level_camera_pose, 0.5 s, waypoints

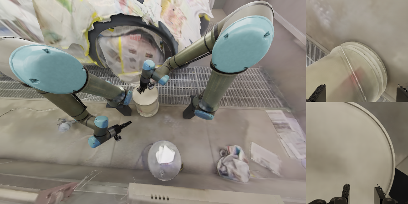R -124 692 436, -30 95 -7, -66 -26 -71, 34. L -257 811 164, 42 75 51, -80 57 -20, 88. Camera 1147, -2 90 43, 100 2 0
R469673359470595493434474429034 L436703291542575551420557480088

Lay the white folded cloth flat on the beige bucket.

R475672353470595494431474432034 L433702289542575551419556484088
